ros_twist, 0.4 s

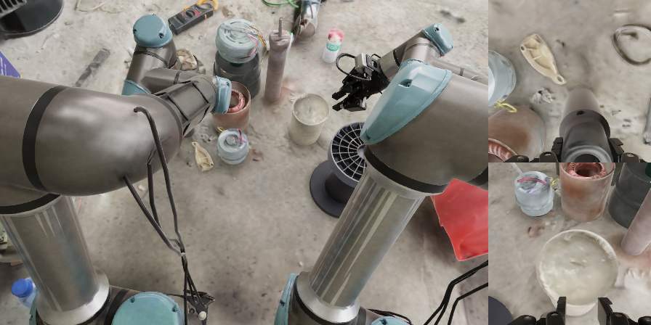R 647 -168 173, -1 54 -84, 100 4 1, 34. L 600 289 178, 17 -1 -99, 9 100 0, 46. Camera -12 57 1034, 45 3 -89, 10 -100 2

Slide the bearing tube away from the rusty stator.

right_twist: {linear: {x: 0.000, y: 0.000, z: 0.000}, angular: {x: 0.00, y: 0.00, z: 0.00}}
right_gripper: {position: 0.034}
left_twist: {linear: {x: -0.035, y: 0.040, z: -0.007}, angular: {x: 0.00, y: 0.00, z: 0.00}}
left_gripper: {position: 0.006}
